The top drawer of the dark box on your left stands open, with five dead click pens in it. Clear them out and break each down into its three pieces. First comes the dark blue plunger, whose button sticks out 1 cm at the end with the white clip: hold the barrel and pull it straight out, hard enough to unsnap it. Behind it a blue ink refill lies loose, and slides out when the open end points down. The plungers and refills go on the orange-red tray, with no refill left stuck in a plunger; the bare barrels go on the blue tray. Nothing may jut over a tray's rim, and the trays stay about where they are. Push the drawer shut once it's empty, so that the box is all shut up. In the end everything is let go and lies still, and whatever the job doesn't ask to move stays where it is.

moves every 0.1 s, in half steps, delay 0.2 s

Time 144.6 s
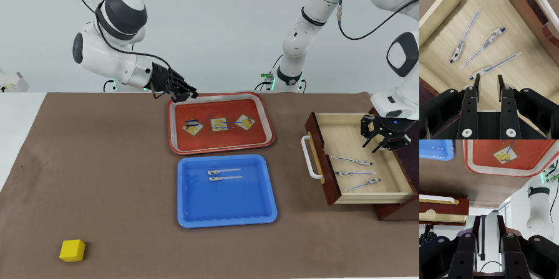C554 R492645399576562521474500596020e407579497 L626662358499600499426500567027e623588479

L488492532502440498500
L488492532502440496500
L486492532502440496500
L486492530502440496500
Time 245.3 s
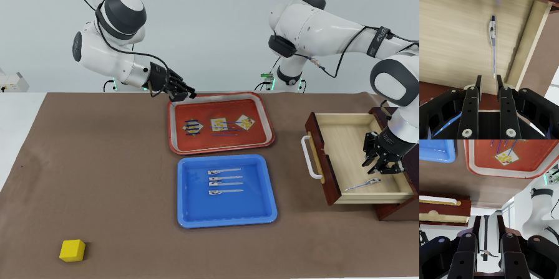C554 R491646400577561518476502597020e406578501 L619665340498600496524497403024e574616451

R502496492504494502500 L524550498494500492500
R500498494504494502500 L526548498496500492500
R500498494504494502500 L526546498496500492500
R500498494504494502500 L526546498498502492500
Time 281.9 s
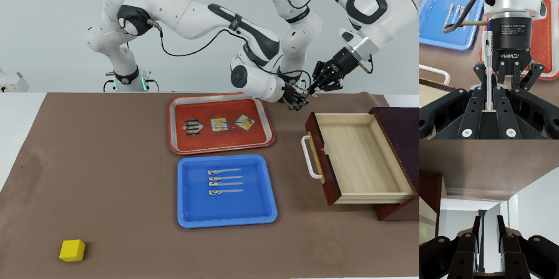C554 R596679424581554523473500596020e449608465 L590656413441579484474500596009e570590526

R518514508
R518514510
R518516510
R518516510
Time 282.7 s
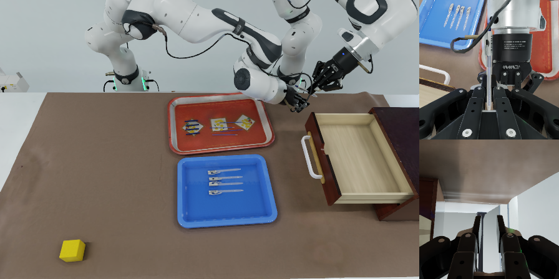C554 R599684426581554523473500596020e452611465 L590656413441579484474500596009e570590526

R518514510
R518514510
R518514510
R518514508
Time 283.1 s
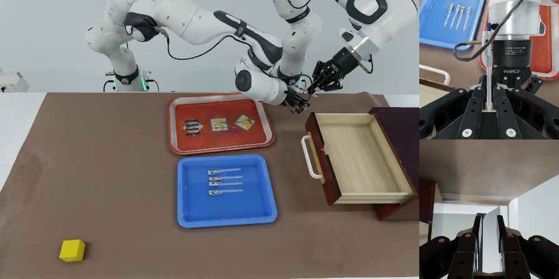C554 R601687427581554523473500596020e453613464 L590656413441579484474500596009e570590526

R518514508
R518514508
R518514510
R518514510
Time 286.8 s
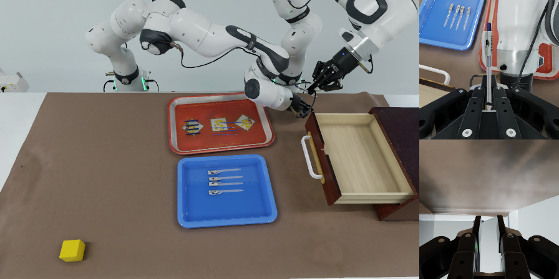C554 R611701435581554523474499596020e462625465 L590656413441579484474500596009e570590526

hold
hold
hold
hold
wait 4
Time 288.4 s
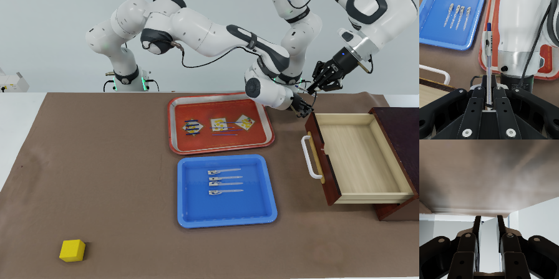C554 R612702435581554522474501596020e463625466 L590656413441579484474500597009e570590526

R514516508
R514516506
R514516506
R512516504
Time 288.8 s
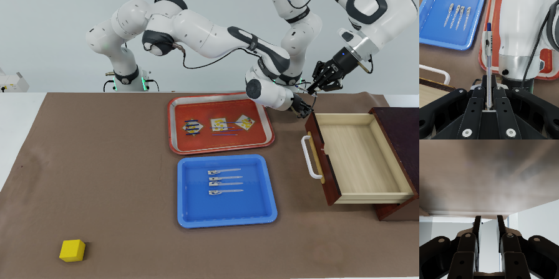C554 R613704436581554522473500596020e464627466 L590656413441579484474500596009e570590526

R512516504
R514516504
R514514504
R514514504
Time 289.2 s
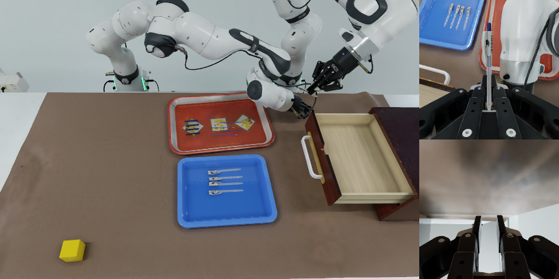C554 R614706438581554522474500596020e465629466 L590656413441579484474500596009e570590526

R514516504
R514516504
R514516504
R514516504
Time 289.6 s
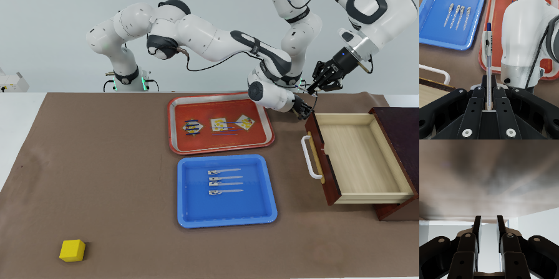C554 R616709439581554522474500596020e466631467 L590656413441579484474500596009e570590526

R514516504
R512516502
R512516502
R512514502
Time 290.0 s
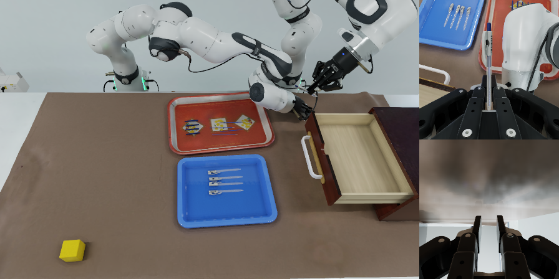C554 R617711440581554522474500596020e468634467 L590656413441579484474500596009e570590526

R514514504
R514516504
R514516504
R514516504
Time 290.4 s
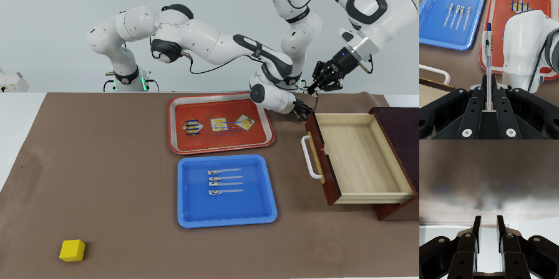C554 R619713441581554522474499597020e469636468 L590656413441579484474500596009e570590526

R514516502
R514518502
R512522502
R510526504
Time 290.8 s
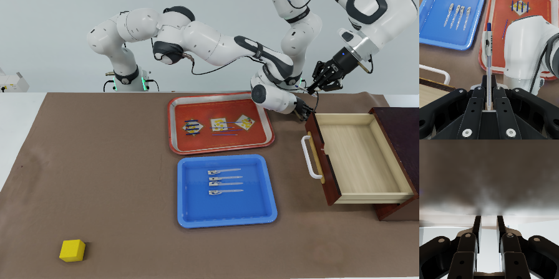C554 R620715442582553522474500597020e470638469 L590656413441579484474500596009e570590526

R510530504
R508534506
R508538506
R508542508498500506500
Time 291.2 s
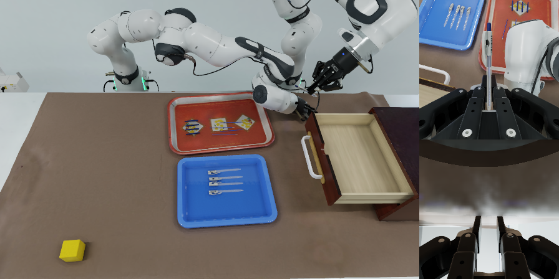C554 R623715443582552522474500597020e471641470 L590656413441579484474500596009e570590526

R506548508498500506500
R506552510498500508500
R504556510498500508500
R502562510498500508500
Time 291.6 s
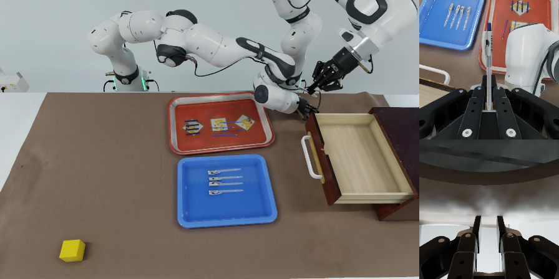C554 R625715444583551522474501597020e473643471 L590656413441579484474500596009e570590526

R502566512498498508500
R500570512498498510500
R500500500500500500500
hold
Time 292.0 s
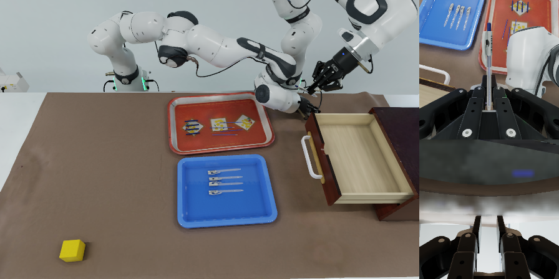C554 R626715444583551521474501597020e473644472 L590656413441579484474500596009e570590526

R496502498
R496502498
R496502498
R474484494
R452466490
R416438479
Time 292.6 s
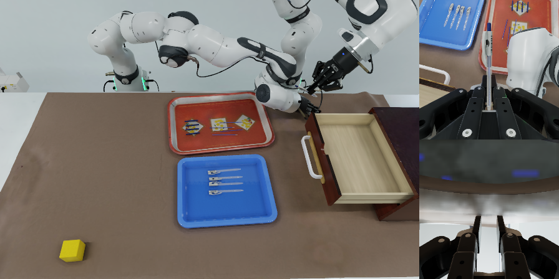C554 R627715444583551521475502597020e473644472 L590656413441579484474500596009e570590526

R384412477500496504500
R362394473500494506500
R382418491500494508500
R376424497500492510500
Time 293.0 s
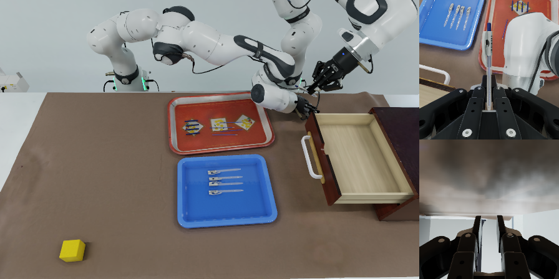C554 R621708438585549519477501597020e469636468 L590656413441579484474500596009e570590526

R372430497500492510500
R362422487500492508500
R354412479500492508500
R348406475500492508500
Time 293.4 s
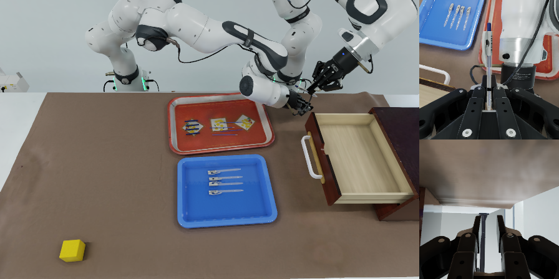C554 R607695432585550519478501597020e458619464 L590656413441579484474500596009e570590526

R346406477500492508500
R346410479502494508500
R348414481502496508500
R348418479504496510500
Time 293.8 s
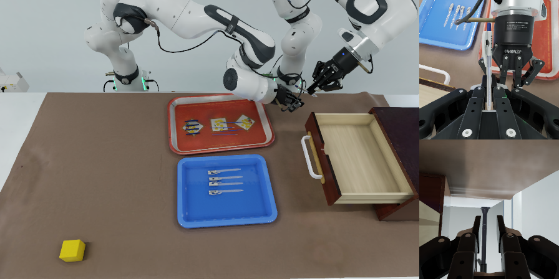C554 R591679423584550520476502597020e445605465 L590656413441579484474500596009e570590526

R354416477504498510500
R360414475504498512500
R388410473504498512500
R412410473504498514500
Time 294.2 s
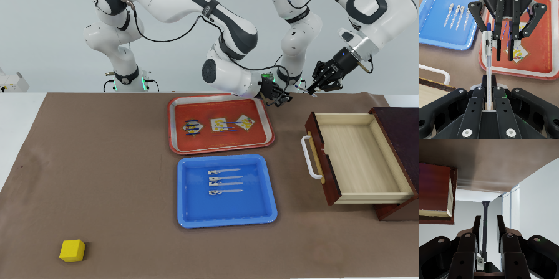C554 R576666416584550520475503597020e434595470 L590656413441579484474500596009e570590526

R452424480504498514500
R484434482502498514500
R512448486502496512500
R526458486504496510500
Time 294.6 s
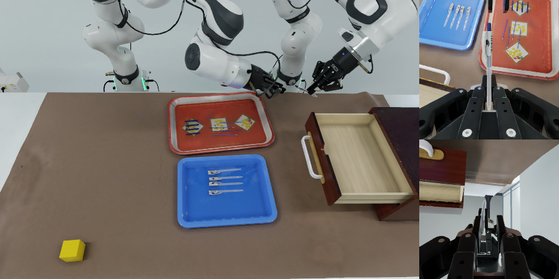C554 R564648409584551520475502597020e427589475 L590656413441579484474500596009e570590526

R522482490504496510500
R512504494504496510500
R502518496504498510500
R494522500504498510500
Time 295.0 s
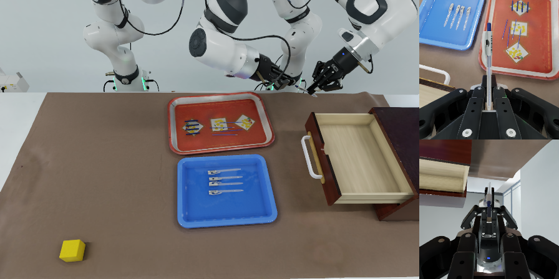C554 R567638407583552520475502597020e427589475 L590656413441579484474500596009e570590526

R492520502502498510500
R490516504502498510500
R490516506502498510500
R490516506502498510500
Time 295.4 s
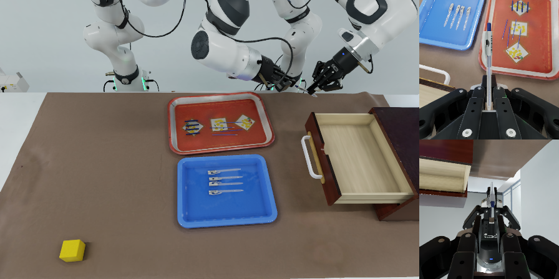C554 R569639406583552521475502597020e429591473 L590656413441579484474500596009e570590526

R490516506502498510500
R490516506502498510500
R490516506502498510500
R492514504502498508500
R494510502502498506500
R496504502
hold
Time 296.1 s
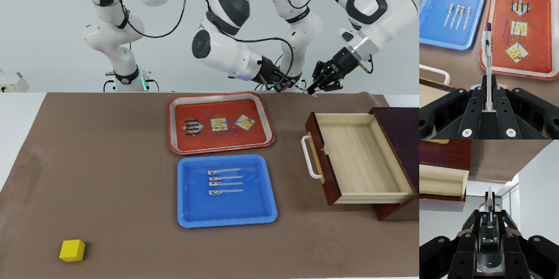C554 R568640406581554521474500597020e429591473 L590656413441579484474500596009e570590526

hold
hold
R504506502
R510510502
R520516504
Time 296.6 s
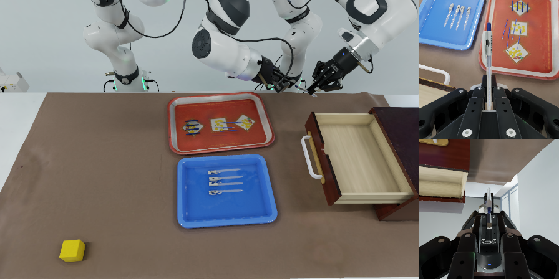C554 R567641406581555522474500597020e429591473 L590656413441579484474500596009e570590526

R526520502
R524518500
R524516496
R522512494
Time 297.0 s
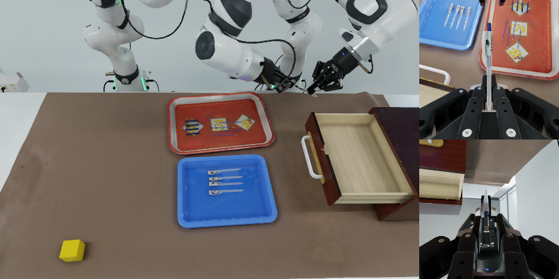C554 R569643408580555524472499596020e430592472 L590656413441579484474500596009e570590526

R520510494
R518508494
R518508494
R520508494
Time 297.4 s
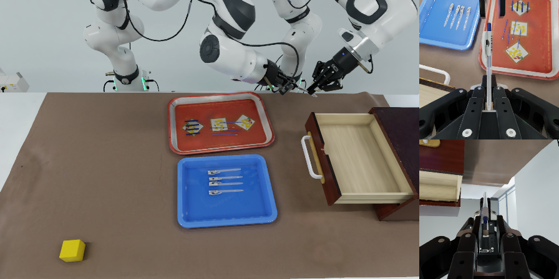C554 R572645409580555524472498596020e431593471 L590656413441579484474500596009e570590526

R516506492
R512504492
R508502490
R506500490
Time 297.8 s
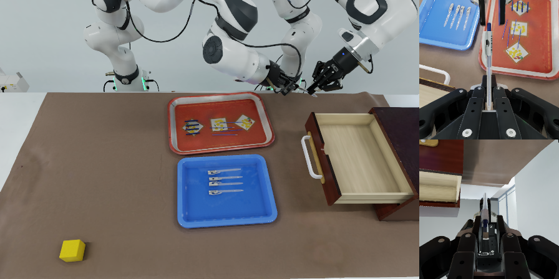C554 R574646409580555524472498596020e432594470 L590656413441579484474500596009e570590526

R506500490
R506500492
R504500492
R504502492
R504502492
R504502492
R504502492
R504500492
R504500494
R504500498
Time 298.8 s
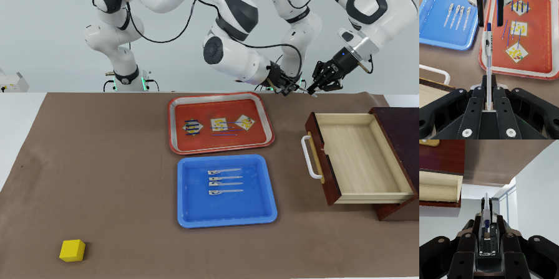C554 R574646409580555524473499596020e433594470 L590656413441579484474500596009e570590526

hold
hold
hold
R504498500
hold
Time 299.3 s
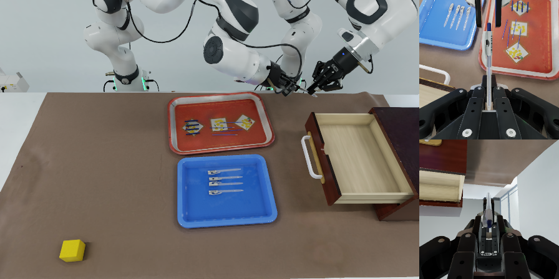C554 R574646408580555523473499596020e433594470 L590656413441579484474500596009e570590526

hold
R502498500500500498480
R502498500500500498480
R502498500500500498481
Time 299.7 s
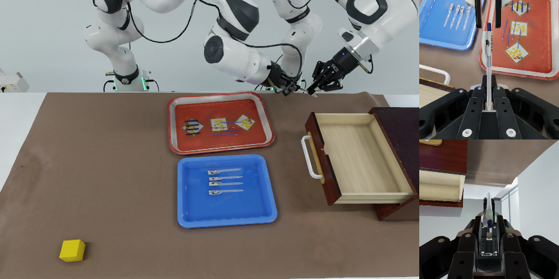C554 R575646408580555522474499596020e433594470 L590656413441579484474500596009e570590526

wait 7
R494494498
R488492496
R480484494
R470480492
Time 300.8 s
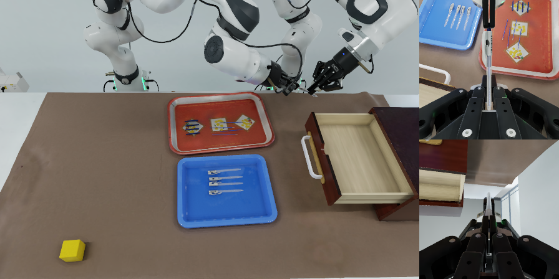C554 R575646408581555522474499597004e433594470 L590656413441579483474500596009e570590526

R462474490
R452468488
R444464486 L500504502
R438458484 L504506502
